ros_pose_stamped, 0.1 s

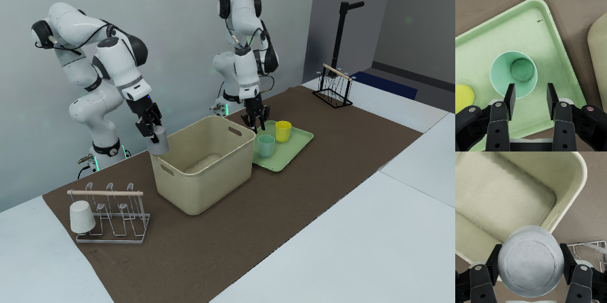R 477 -393 291, 26 23 -94, 64 -77 -1, 64. L 516 79 144, 28 5 -96, -19 -98 -11, 40. Camera 1403 -896 935, -61 55 -57, 67 75 0
right_pose: {position: {x: 0.4766, y: -0.3934, z: 0.2910}, orientation: {x: -0.926, y: -0.333, z: -0.164, w: 0.067}}
right_gripper: {position: 0.0639}
left_pose: {position: {x: 0.5158, y: 0.0787, z: 0.1444}, orientation: {x: -0.984, y: 0.103, z: -0.138, w: 0.039}}
left_gripper: {position: 0.0395}

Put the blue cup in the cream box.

right_pose: {position: {x: 0.4701, y: -0.3333, z: 0.2938}, orientation: {x: -0.839, y: -0.511, z: -0.156, w: 0.100}}
right_gripper: {position: 0.0238}
left_pose: {position: {x: 0.5157, y: 0.0788, z: 0.1443}, orientation: {x: -0.984, y: 0.103, z: -0.138, w: 0.039}}
left_gripper: {position: 0.0400}
